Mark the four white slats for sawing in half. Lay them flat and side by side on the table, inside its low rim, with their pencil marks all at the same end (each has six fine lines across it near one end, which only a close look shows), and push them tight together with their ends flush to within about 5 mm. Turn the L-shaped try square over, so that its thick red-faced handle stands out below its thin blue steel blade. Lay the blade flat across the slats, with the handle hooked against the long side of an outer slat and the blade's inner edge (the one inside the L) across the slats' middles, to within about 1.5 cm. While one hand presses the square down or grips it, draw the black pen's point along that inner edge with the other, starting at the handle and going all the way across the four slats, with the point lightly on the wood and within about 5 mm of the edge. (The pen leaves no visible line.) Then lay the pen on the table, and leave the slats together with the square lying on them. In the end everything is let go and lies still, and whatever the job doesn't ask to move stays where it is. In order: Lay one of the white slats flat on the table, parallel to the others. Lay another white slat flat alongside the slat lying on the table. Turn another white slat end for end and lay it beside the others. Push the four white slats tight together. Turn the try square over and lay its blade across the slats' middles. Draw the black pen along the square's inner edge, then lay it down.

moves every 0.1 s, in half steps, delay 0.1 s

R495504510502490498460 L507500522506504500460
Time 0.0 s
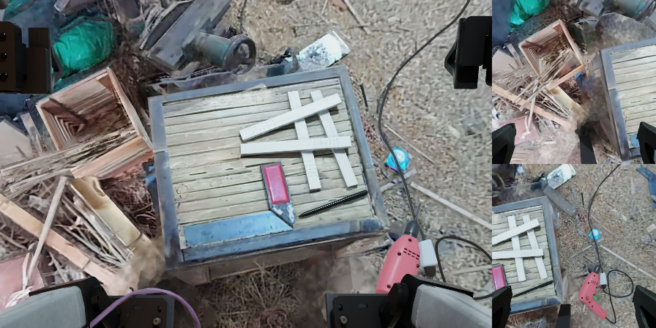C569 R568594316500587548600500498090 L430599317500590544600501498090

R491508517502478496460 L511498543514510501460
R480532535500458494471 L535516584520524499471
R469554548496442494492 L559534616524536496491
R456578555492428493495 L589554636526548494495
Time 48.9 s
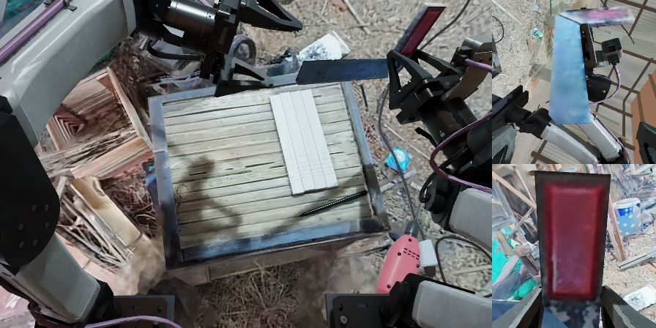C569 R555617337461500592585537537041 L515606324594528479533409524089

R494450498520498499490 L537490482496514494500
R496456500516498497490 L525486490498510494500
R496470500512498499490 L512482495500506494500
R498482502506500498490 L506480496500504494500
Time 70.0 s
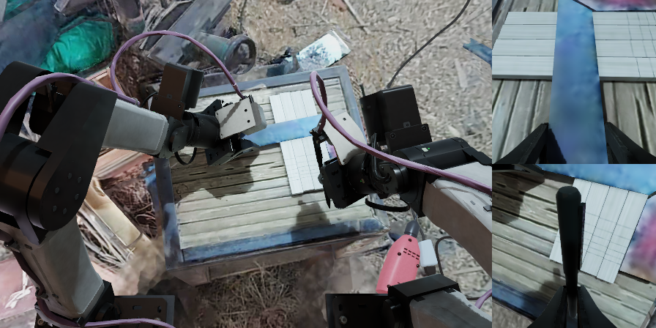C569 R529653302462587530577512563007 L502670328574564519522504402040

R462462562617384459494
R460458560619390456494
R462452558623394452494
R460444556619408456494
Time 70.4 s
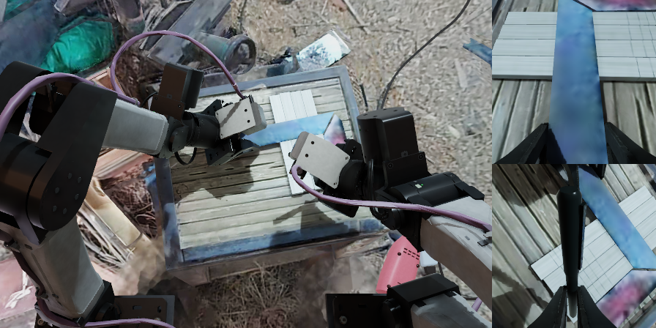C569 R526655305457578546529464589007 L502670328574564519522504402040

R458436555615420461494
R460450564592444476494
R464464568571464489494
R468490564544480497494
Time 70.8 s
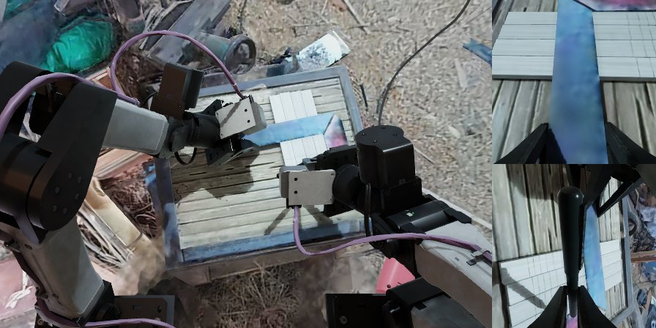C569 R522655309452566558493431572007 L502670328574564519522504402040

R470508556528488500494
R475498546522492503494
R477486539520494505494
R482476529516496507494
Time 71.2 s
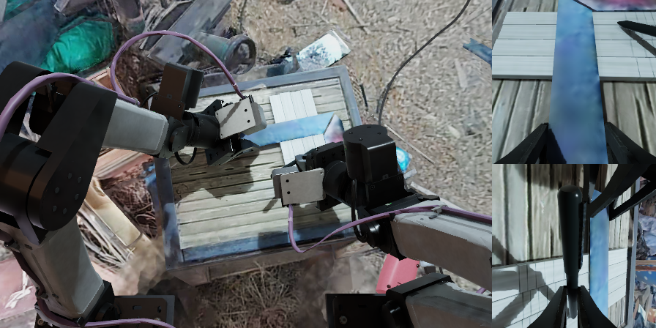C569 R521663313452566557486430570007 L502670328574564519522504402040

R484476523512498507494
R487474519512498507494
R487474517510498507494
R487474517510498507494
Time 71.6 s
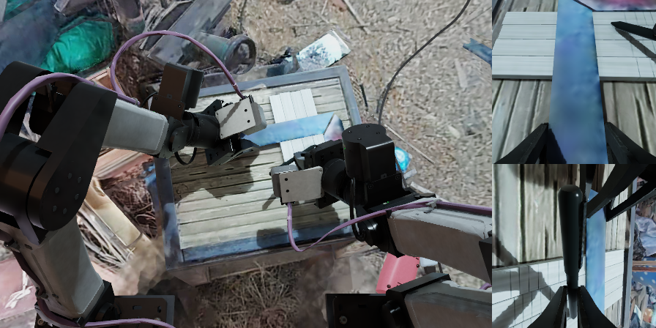C569 R521663314452565558486429569007 L502670328574564519522504402040

R487474517510498507494
R487476517510498507494
R487476517510498507494
R489480513508498507494
R492488507504498504494
R496496502
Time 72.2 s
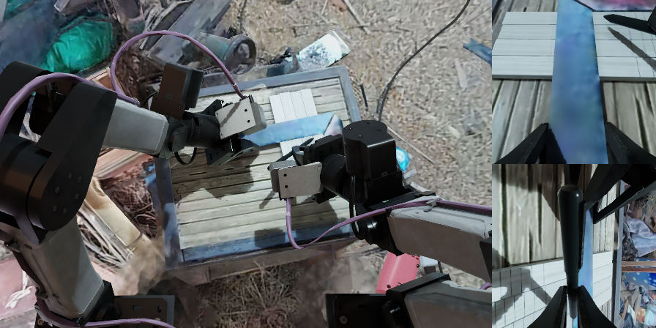C569 R519660316450562560488426566007 L502670328574564519522504402040

hold
hold
hold
hold
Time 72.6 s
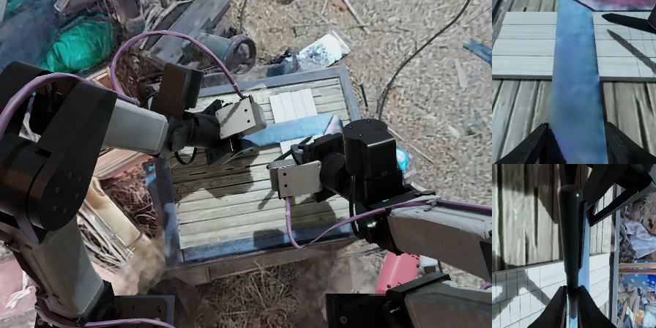C569 R519660316449561560488425566007 L502670328574564519522504402040

R502502500500502500494
R504502502
R512504507500508500494
R519510511498510500494
R525514514496512498494
R527518514494512496494
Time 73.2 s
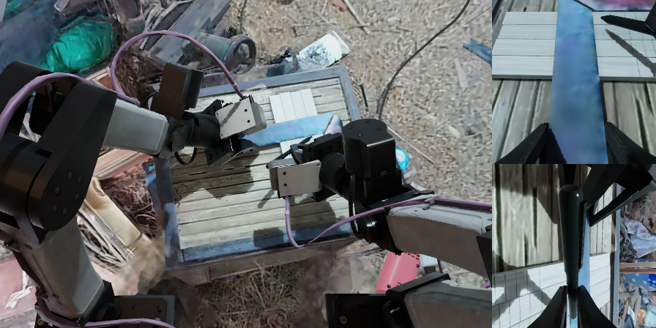C569 R519661316450562560489426567007 L502670328574564519522504402040

R523514514496510498494
R519512511496508498494
R516508507498508498494
R512504507500506498494
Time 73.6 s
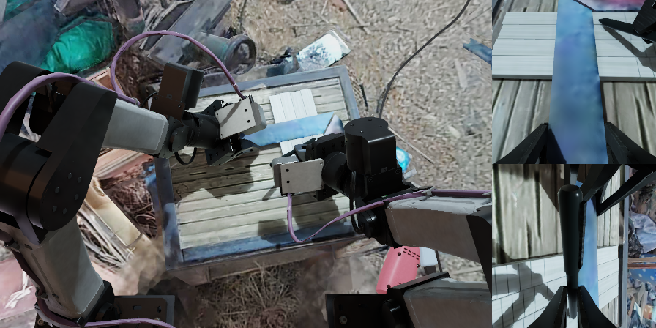C569 R521663317451564560490428569007 L502670328574564519522504402040

R512504505
R512504505
R512504505
R512504503
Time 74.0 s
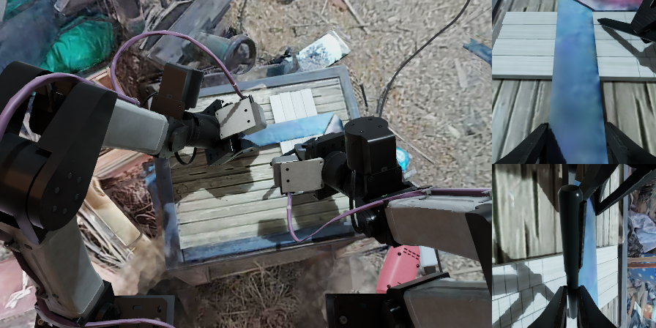C569 R521663318452563560491428569007 L502670328574564519522504402040

R512504503
R510504503
R506502500
R504502498
hold
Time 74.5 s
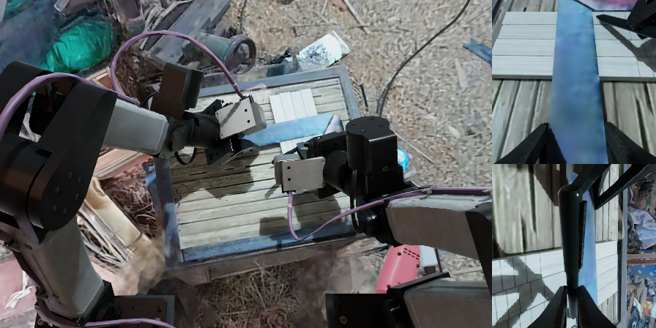C569 R522663318453564562492428568007 L502670328574564519522504402040

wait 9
R500502498
hold
R500504500
R502504500
R500504500
R500504500
R498504500
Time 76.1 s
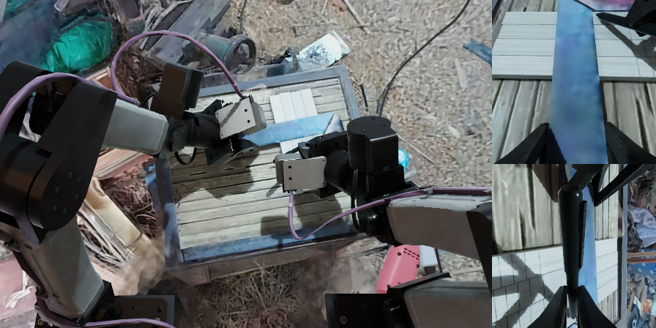C569 R523663318454564562492428569007 L502670328574564519522504402040

R498504500
R498504500
hold
hold
hold
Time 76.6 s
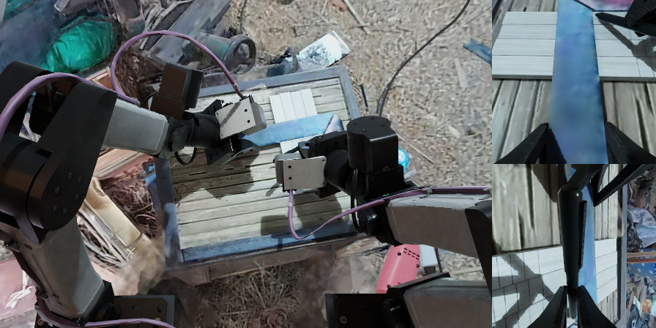C569 R523663319454563562492427568007 L502670328574564519522504402040

R500504498
hold
hold
R500502498
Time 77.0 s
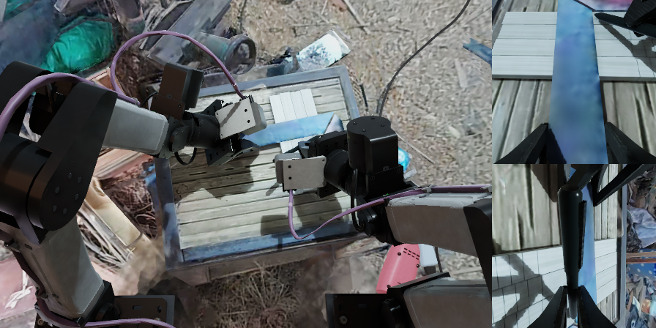C569 R523663319454563562491427568007 L502670327574564519522504402040

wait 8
R498502496
R496502496
R487502491498496500494
R481502489498494500494
R471502486498490500494
R461502483498486500494
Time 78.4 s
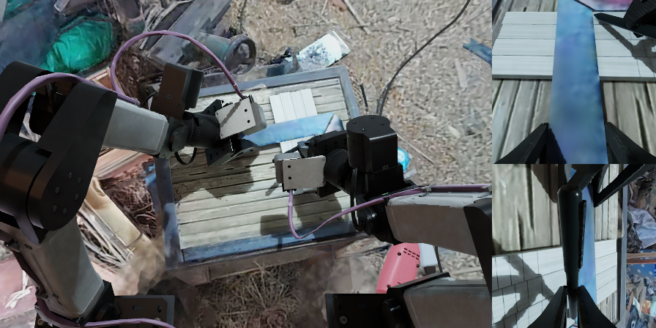C569 R521663318453564561489428568007 L502670327574564519522504402040

R457502481498484500494
R455502483498484502494
R455500485498484502494
R453500485498484504494
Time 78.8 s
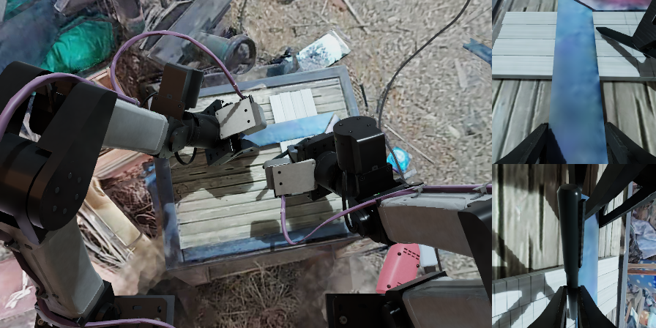C569 R517663317450565558484428567007 L502670327574564519522504402040

R451500483498484504494
R451500483498484504494
R451500483498484504494
R451498483498484504494
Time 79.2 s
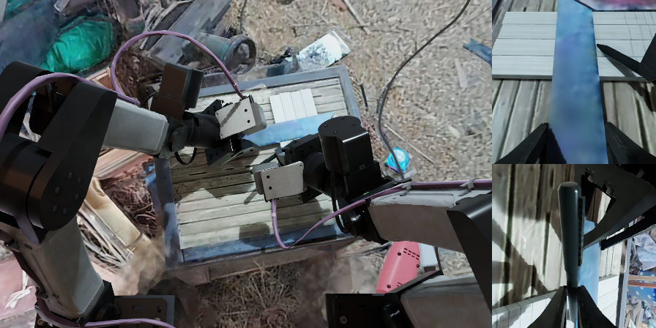C569 R511663315447565554479428567007 L502670327574564519522504402040

R451498483498484504494
R453498483498484504494
R463498488500488504494
R473498490500492506494
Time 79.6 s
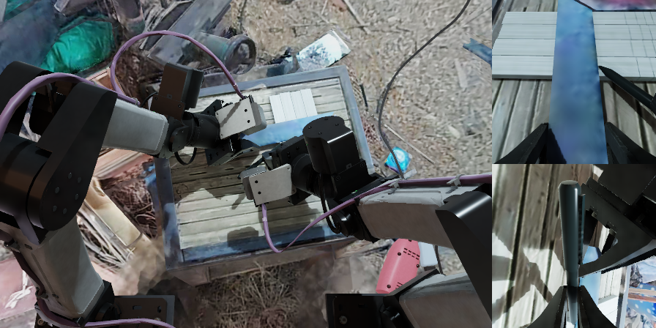C569 R506664314443566550475429566007 L502670327574564519522504402040

R480498493500494504494
R482498493500494504494
R484498493500494504494
R484498493500494504494
R484498493500494504494
R486498493500496504494
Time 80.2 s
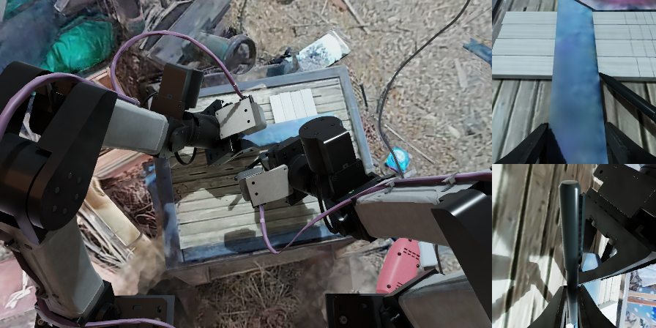C569 R505664313442565549474429565007 L502670327574564519522504402040

R490498497
R497490508
R499486514506504502494
R501486514508502503494
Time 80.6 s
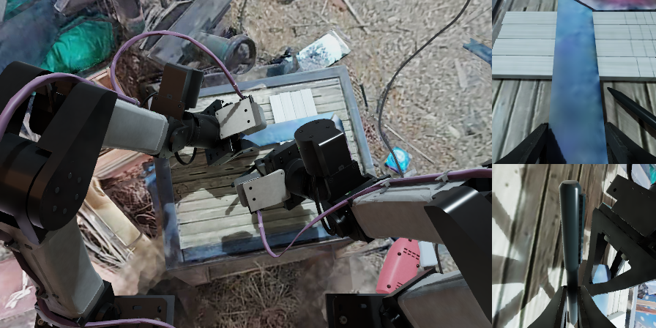C569 R503665311441567545473431567007 L502670327574564519522504402040

R499486514508502503494
R499486512508502503494
R501490510506502500494
R503492508
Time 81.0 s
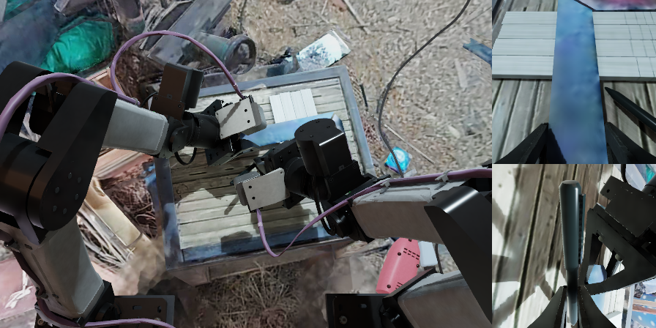C569 R503664312440565546474430566007 L502670327574564519522504402040

R504494506
R502496504
R502498504
hold
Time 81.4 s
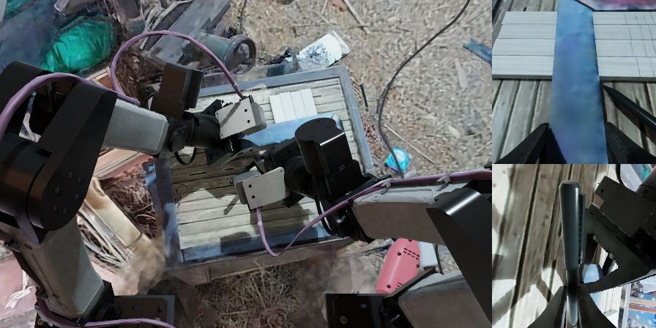C569 R503664312440565547474429565007 L502670327574564519522504402040

hold
hold
R502502494496500498494
R507504488492500495494
R516500477488502493494
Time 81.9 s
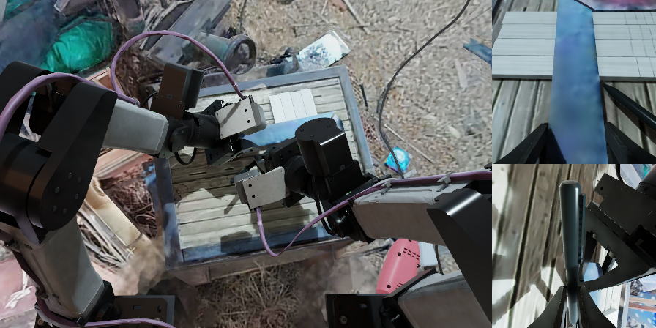C569 R503663312441565547474429566007 L502670327574564519522504402040

R524496467485504489494
R554508445472518470494
R581526425457530453494
R586532411444540434494
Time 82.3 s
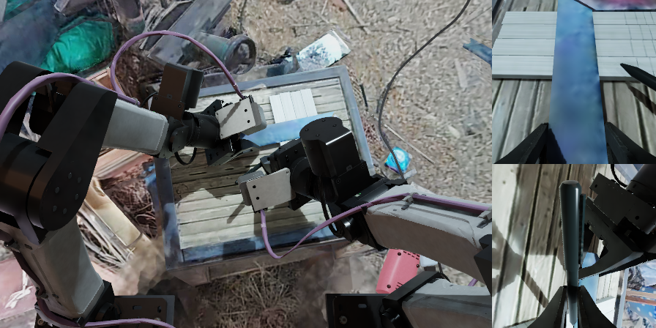C569 R508659308448571547473434570007 L502670327574564519522504402040

R584530407435546422494
R580528405429550413494
R587526401428552407494
R578536413433548414494
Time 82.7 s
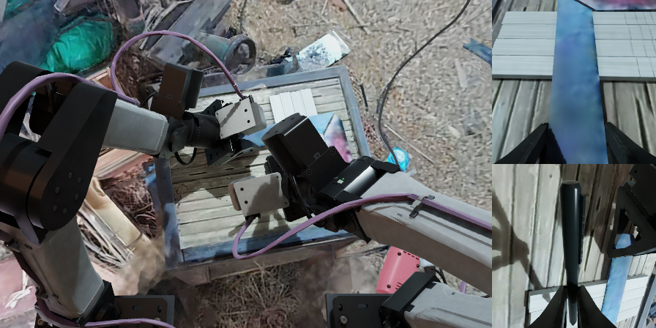C569 R511658300481593531471464589007 L502670327574564519522504402040

R563536426443540422494
R548542447462528443494
R532546464476518462494
R534546468484510473494
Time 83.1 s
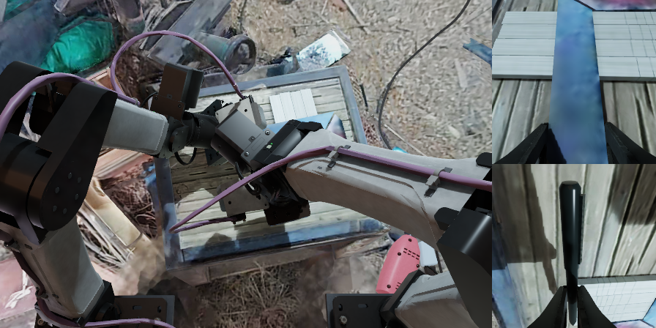C569 R513664294511599512478490597007 L502670327574564519522504402040

R532542472487506479494
R528532474489504483494
R526524476491502485494
R526520476491502487494
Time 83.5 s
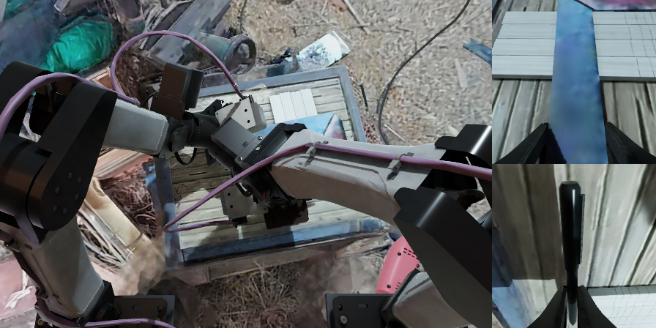C569 R514668294515598510480493598007 L502670327574564519522504402040

R524518473491500487494
R526516474489500487494
R526516474489500485494
R524514473489500485494
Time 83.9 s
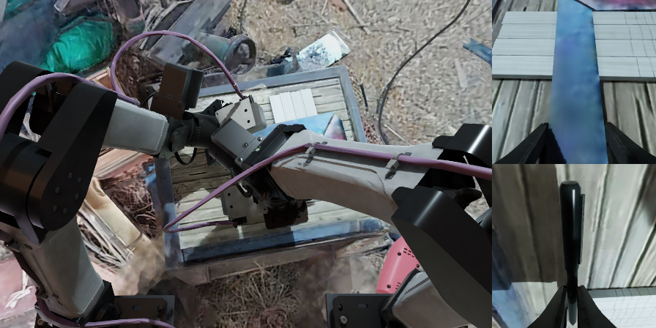C569 R515668294515598510480493598007 L502670327574564519522504402040

R524512475491500487494
R519506481493500492494
R513502489496500494494
R506500496
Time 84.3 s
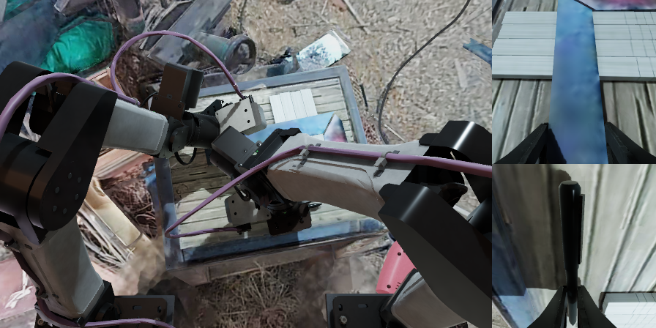C569 R517670291520598506480498598007 L502670327574564519522504402040

hold
hold
hold
hold
R498500502500500502524 L500500500500500500540
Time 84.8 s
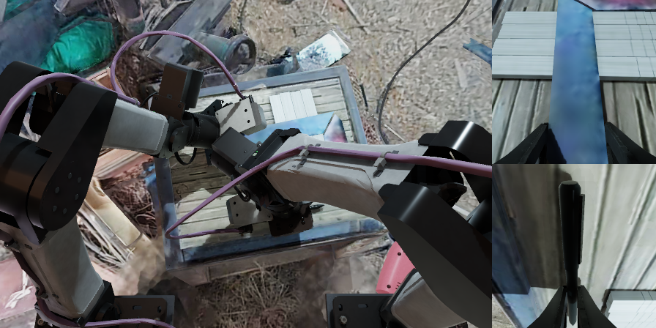C569 R518670291521598506480499598007 L502670327574564519522504402040

R498500502500500502524 L498500500500500500540
R498500502500500502518 L500498500500500498540
L502496500502502498514
L502498500502502498509
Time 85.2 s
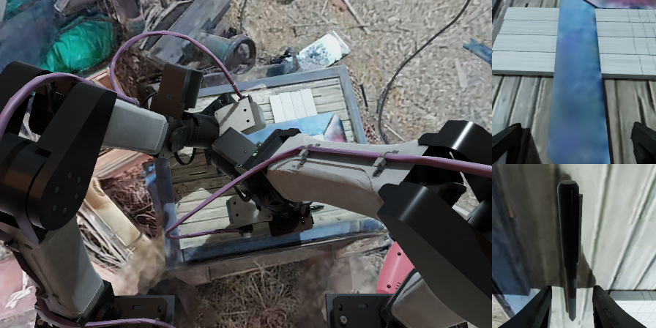C569 R518670291521598506480499598030 L501671327574565519523502403086

L502496500
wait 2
L502496500
R500498498500500500500 L502498498
R504496496498500498500 L500500496500504500500
R511480491496498496500 L498494494498504502500
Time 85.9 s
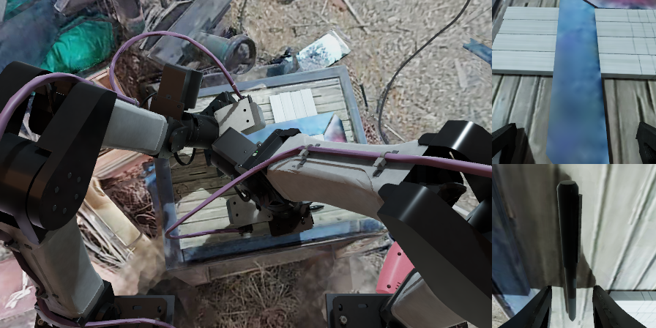C569 R518670291521598506480499598030 L501671327574565519523502403089

R519462487494498494500 L495488492494504502500
R543434483494494494500 L489464491494504502500
R561410486494490496500 L483440491492506501500
R579400489498494500500 L478410501496502500500
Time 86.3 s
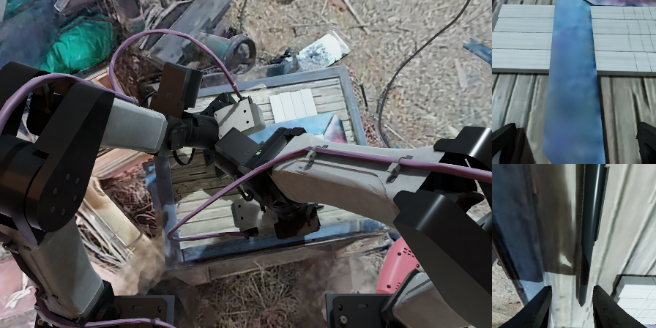C569 R522663289522597504479501598030 L500670325572568515521498402089

R593406486500498500500 L481382517506502494500
R577434487500498498500 L494378536521502489500
R559458486500498496500 L505386544529502486500
R535482488496496494500 L512414539527504486500
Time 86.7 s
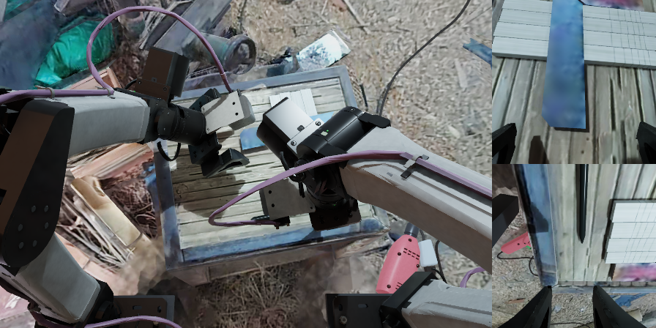C569 R532651289518598507481496598030 L495662324570570513523494403089

R521492491496496494500 L514430535523504485500
R514496495 L516434537525504486500
R510496497 L517432541525504486500
R510496497 L517432541527504486500
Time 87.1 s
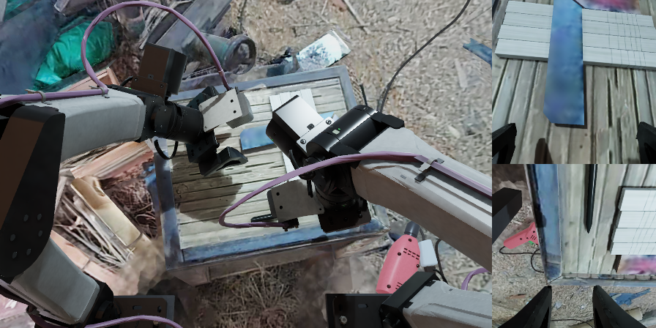C569 R534650288519598506480498598030 L495661323570571512523493403089

R510496497 L517430541527504486500
R508496497 L518436537525504486500
R506496498 L514452527519504487500
R504498500 L511474515511504491500
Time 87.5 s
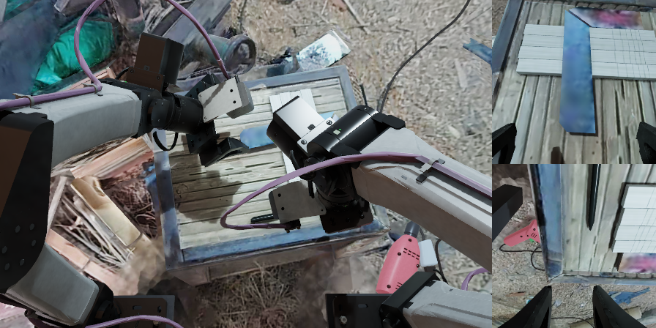C569 R535650288521598506479499598030 L496654328573566518522502402089

L506492504
hold
hold
hold
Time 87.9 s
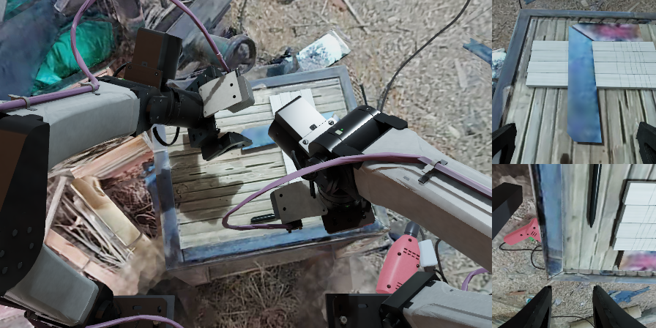C569 R535650288521598506479499598030 L497653328575564518521503402089

hold
hold
L498504500
L498504500
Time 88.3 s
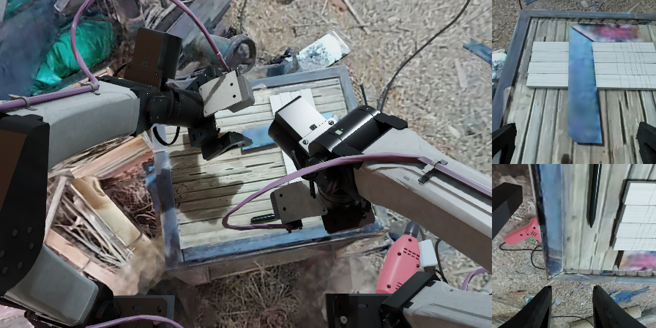C569 R535650288521598506479499598030 L497653328575564518521503402089

L498504500
L498504500
L498504500
L500504500
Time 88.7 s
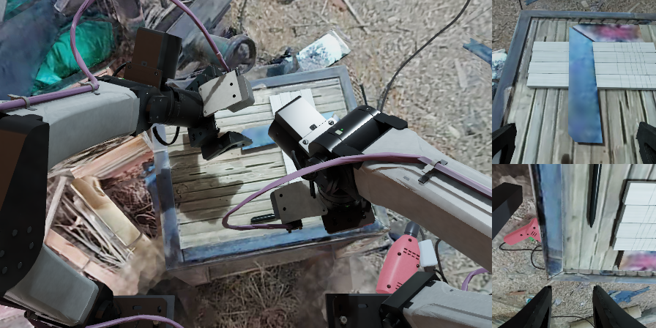C569 R535650288521598506479499598030 L497652329575564518521503402089

L500504498
L500504498
L500504498
L500504498
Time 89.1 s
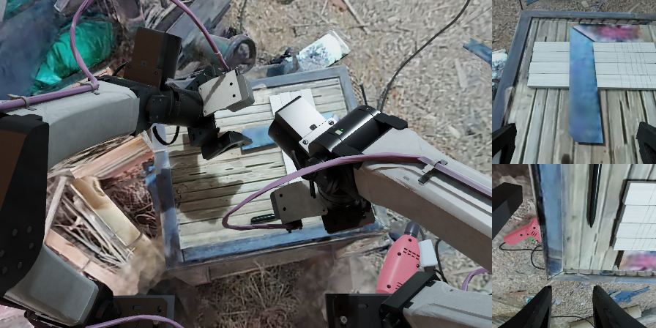C569 R535650288521598506479499598030 L497652329575564518521503402089

L500504498
L500504498
L500504498
L500504498
L500504498
L500504498
L500504498
L500504498
done
